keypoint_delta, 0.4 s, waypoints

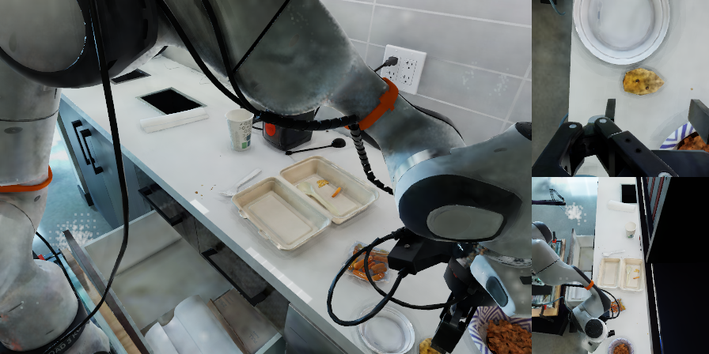R 284 511 300, 0 100 0, 65 0 76, 70. Camera 576, 0 58 81, 100 0 0

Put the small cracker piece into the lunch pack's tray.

R492551502500501501500501501
